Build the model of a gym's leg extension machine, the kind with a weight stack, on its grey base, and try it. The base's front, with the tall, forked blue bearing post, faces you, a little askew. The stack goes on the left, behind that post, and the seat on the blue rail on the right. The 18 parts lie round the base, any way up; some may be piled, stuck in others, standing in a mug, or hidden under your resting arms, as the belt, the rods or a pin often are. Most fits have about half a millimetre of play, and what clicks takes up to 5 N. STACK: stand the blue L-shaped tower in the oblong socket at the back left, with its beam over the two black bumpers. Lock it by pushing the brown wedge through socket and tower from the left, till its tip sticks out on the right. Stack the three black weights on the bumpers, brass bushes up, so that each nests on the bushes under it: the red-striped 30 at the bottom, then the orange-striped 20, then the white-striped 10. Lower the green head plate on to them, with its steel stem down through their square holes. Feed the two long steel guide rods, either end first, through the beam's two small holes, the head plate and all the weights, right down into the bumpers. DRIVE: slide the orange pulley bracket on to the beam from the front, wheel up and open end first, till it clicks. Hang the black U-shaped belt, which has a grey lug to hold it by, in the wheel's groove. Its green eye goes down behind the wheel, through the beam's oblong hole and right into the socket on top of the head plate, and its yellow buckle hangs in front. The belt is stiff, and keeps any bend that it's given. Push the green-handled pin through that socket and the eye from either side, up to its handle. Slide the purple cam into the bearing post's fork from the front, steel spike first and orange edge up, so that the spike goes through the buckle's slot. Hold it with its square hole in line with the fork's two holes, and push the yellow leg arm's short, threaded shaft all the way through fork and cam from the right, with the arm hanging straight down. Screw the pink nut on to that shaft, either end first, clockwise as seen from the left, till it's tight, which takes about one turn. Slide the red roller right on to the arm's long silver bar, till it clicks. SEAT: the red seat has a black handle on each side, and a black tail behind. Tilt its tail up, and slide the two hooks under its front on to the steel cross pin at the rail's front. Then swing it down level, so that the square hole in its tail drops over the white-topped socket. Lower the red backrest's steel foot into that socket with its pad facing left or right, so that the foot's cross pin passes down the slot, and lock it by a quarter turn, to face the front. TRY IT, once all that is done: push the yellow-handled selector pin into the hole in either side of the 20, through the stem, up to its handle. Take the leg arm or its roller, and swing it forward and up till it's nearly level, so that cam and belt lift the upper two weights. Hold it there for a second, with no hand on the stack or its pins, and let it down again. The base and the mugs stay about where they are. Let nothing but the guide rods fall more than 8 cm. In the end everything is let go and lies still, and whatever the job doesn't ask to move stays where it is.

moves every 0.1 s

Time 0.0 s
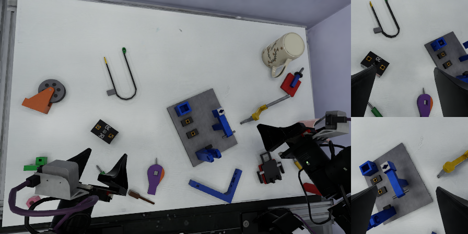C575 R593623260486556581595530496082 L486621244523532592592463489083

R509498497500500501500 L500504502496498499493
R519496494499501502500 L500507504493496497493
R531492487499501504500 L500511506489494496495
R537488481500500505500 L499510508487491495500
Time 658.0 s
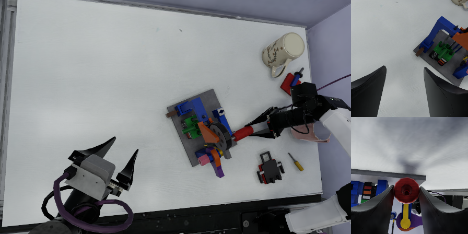C575 R605669260452586485542508410035 L497615249547521586588481456053

R499497500
R499498500
hold
R499498500
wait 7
R494499498499500501506
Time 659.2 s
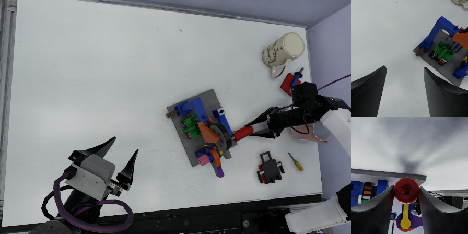C575 R605669260452587486542508410035 L497615249547521586588481456053

R489499495
R484499493
R480500491
R480500495
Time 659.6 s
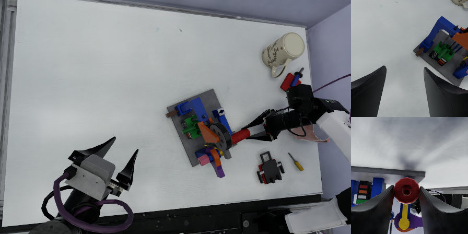C575 R601669256452586483543506410035 L497615249547521586588481456053

R484501498
R485500500503501501500
R484500500503501501500
R483500499503501501500
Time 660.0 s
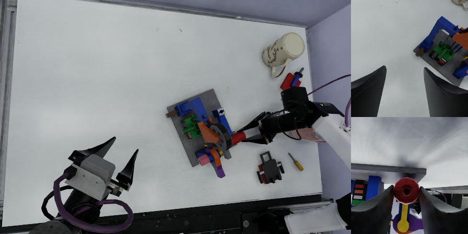C575 R596669254452586483543506410035 L497615249547521586588481456053

R481500499503501501500
R481500499503501501500
R481500499503501501500
R487500502503501501500
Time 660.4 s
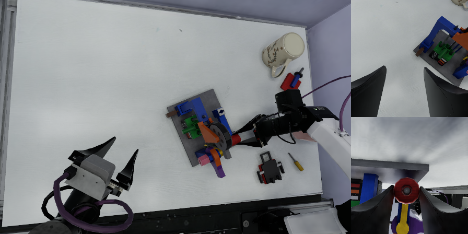C575 R592669252452586483543506410035 L497615249547521586588481456053

R488500503503501501500
R489501504503501501500
R488501503503501502500
R490500504503501502500
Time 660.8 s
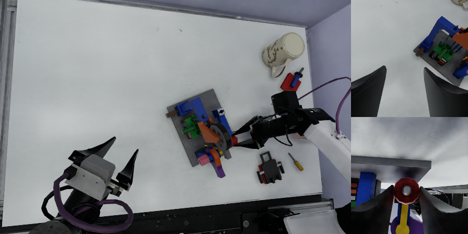C575 R588669250452586482543505410035 L497615249547521586588481456053

R491500504503501502500
R492500505503500502500
R490499504503500503500
R488499503503500503500
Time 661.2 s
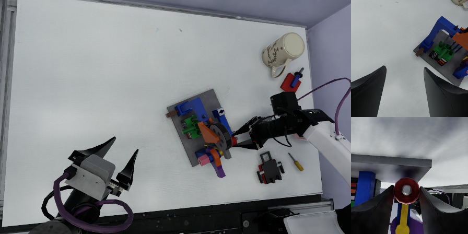C575 R588669250452586483542505410035 L497615249547521586588481456053

R489499503502500503500
R489499503502500503500
R489499503502499503500
R489499503502499503500
R489499503502499503500
R489499503502499503500
R489499503502500503500
R489499503502500503500
R489499503502500503500
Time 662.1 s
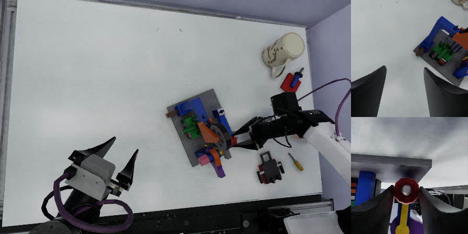C575 R588669250452586484542506409035 L497615249547521586588481456053

R489499503502500503500
R489499503501499504500
R489499503501499504500
R489499503501499504500
R495499502501500502519
R502500501500501500519
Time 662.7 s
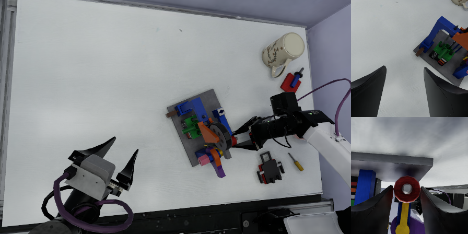C575 R586668249451585483542507410045 L497615249547521586588481456053

R503501501500501499516
R511504503500502497500
R511505503501501496500
R511506504501501496500
R514500505501501496500
R517495506501501496500
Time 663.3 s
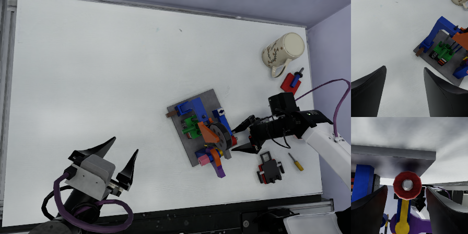C575 R585667248450584482542506410054 L497615249547521586588481456053

R520488507501501496500
R521483510503500496500
R521480512505499496500
R520481511505499496500
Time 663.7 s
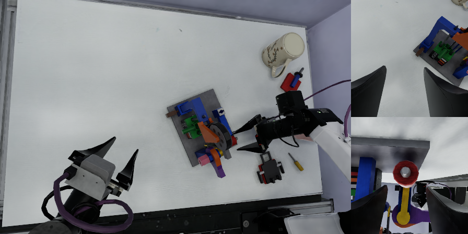C575 R588662249449584482540505409054 L497615249547521586588481456053

R517488508504498496500
R514495506503498496500
R512499506503498496500
R512501507503499496500
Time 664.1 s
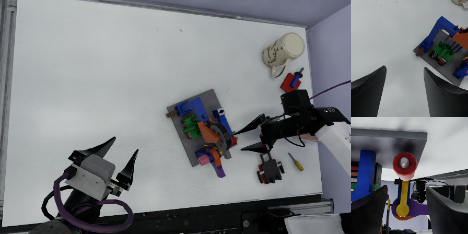C575 R590660249449584481541504409054 L497615249547521586588481456053

R511501508504499496500
R511502509504499496500
R510502508504499496500
R507503506502499497500
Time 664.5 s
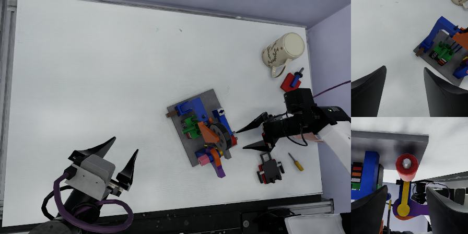C575 R592659251451585484541506409054 L497615249547521586588481456053

R504503502
R501503501
R500503500
R500503500
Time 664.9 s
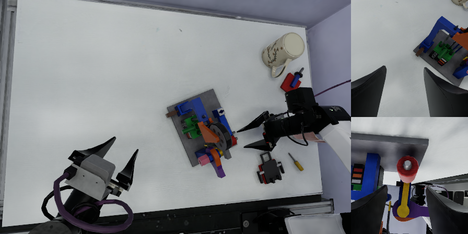C575 R592659251452586484542507409054 L497615249547521586588481456053

R499502500
R499502500
R499502500
R499502499
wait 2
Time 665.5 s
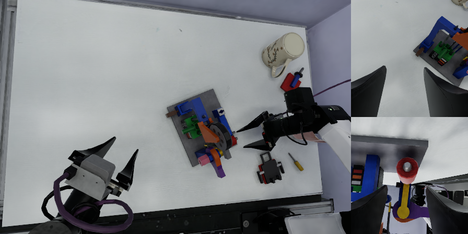C575 R592660251452586484542506409054 L497615249547521586588481456053

hold
hold
R504492503503499500528
R508484507506497500528
R518468510511494500520
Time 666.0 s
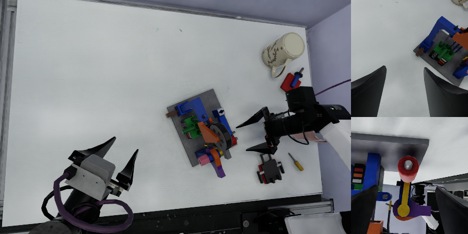C575 R593658253452586485543508410081 L497615249547521586588481456053

R526456511516492500500
R534459497515492496500
R537465482513493493500
R536472472510494491500
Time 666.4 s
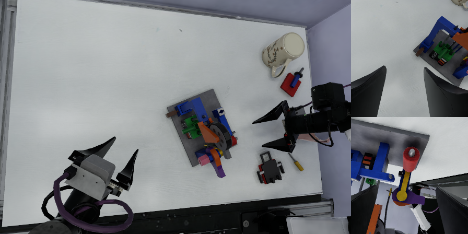C575 R603647255454589495546519413082 L497615249547521586588481456053

R535482466507495490500
R534493460503496489500
R532500458500497489500
R529505456499498488500
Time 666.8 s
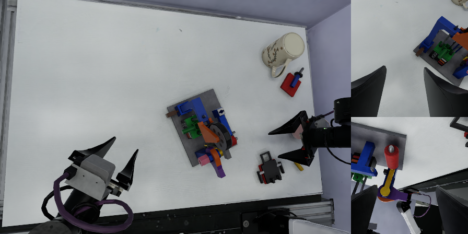C575 R613644246462592499549519415082 L497615249547521586588481456053

R527508455498499488500
R525511455498500488500
R527515458497501488500
R529520461497503488500
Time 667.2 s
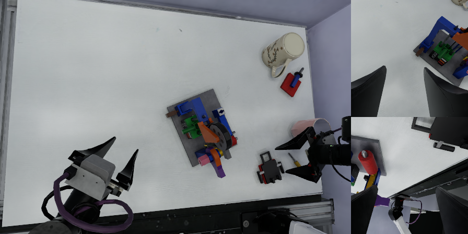C575 R621646233471596497548512413082 L497615249547521586588481456053

R529523464497503488500
R531527468497504488500
R531527475498504487500
R530527479499505487500
